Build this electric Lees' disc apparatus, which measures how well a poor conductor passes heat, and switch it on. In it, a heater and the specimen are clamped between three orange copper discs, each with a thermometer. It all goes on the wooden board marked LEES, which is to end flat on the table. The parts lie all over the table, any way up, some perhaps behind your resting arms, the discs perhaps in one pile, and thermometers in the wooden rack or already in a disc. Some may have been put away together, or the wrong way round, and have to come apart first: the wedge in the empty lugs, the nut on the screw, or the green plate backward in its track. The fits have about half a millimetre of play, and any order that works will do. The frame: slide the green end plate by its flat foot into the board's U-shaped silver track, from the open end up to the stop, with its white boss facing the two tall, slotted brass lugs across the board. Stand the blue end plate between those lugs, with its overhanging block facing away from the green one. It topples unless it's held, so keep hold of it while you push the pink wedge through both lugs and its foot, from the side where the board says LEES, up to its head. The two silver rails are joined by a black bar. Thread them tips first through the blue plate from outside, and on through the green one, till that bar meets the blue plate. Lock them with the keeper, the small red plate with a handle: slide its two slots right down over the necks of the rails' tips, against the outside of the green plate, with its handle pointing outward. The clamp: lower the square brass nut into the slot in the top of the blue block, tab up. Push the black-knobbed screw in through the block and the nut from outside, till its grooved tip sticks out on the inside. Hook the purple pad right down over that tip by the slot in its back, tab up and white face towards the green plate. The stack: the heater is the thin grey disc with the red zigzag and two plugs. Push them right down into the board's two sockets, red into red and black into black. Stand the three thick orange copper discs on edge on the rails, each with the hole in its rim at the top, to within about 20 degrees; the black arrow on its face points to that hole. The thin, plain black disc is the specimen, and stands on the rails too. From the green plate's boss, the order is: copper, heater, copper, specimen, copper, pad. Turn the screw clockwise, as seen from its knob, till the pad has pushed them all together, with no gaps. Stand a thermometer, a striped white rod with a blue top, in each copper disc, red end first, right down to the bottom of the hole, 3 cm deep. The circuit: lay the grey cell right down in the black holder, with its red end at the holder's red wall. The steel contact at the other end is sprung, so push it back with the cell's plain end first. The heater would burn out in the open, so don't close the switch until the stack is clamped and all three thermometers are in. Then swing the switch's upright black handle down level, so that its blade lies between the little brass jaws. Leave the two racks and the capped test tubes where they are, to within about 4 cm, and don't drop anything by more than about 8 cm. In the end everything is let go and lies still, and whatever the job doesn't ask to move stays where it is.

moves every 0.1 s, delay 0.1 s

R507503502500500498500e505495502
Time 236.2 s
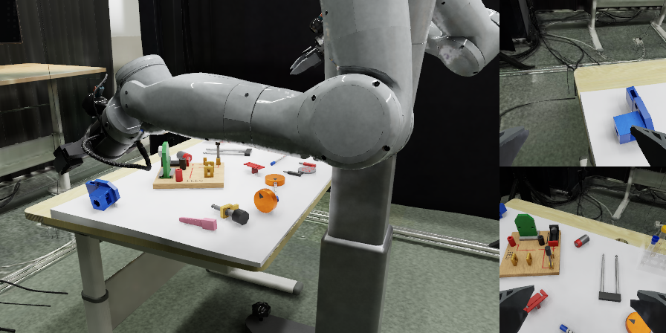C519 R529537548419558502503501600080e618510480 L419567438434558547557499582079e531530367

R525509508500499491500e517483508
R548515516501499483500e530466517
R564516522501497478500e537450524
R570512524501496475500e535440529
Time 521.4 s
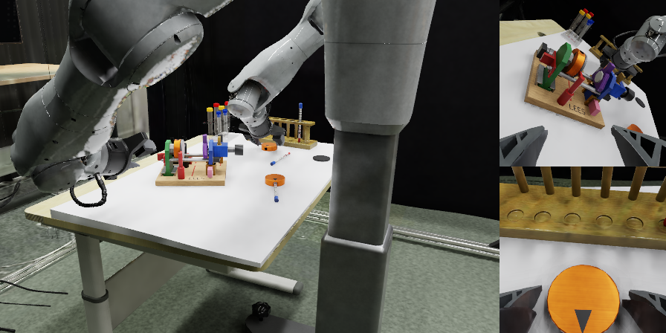C519 R515599579531571563590500456068e551497536 L444572465534530589580441489049e470503367

R499501500500500500460
R499501500500500500460
R499500500499500500460
R500500499499500500460
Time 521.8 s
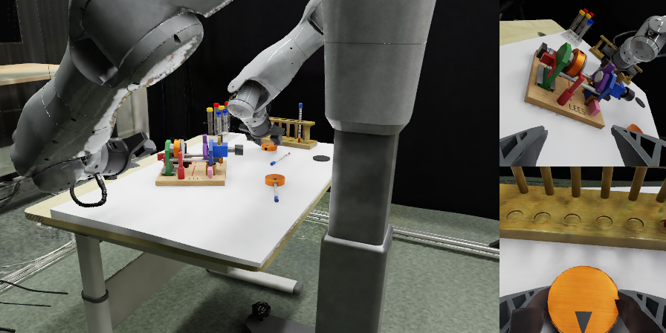C519 R515599579531571563590500456052e551497536 L444572465534530589580441489049e470503367

R500501499500500500460
R499501499500500500460
R499494500
R499488500
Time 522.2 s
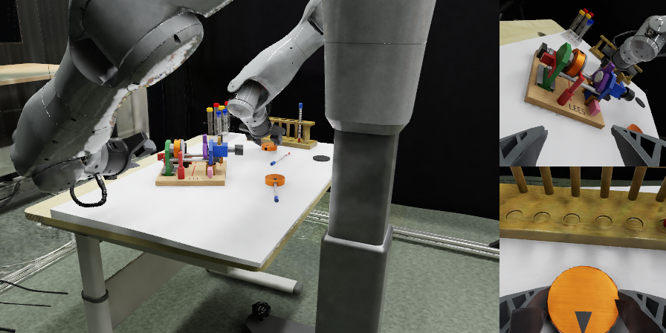C519 R515599579532571562589500455052e552495536 L444572465534530589580441489049e470503367

R499477502
R499470502
R498458503
R497450502
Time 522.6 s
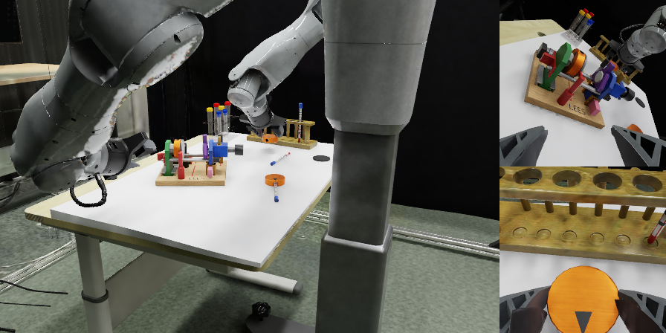C519 R516588578532571562589499455052e555490540 L444572465534530589580441489049e470503367

R496466503
R496488503
hold
hold
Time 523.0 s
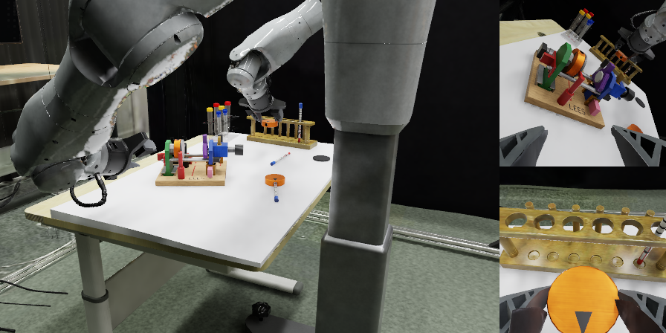C519 R515579579531571563590500455052e558484543 L444572465534530589580441489049e470503367

hold
R493498499500500502490e500500500
R478492493498500508490e501499500
R457483486495501515490e503499501
R442473482494502521490e504498501
R435462482494502525490e505498501
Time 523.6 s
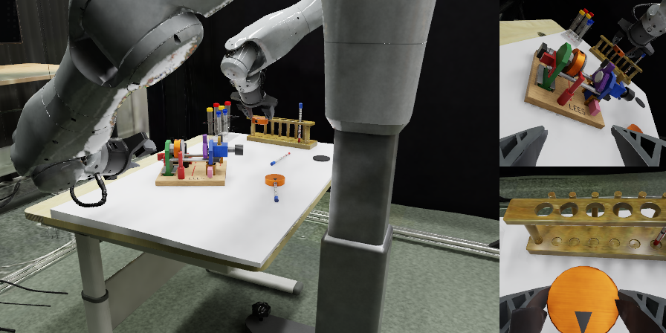C519 R501573574519579558588513454052e559484543 L444572465534530589580441489049e470503367

R436454484494501526490e506497502
R443450488495501524490e506497502
R456455493497501519490e504498501
R472469496498501513490e503499501
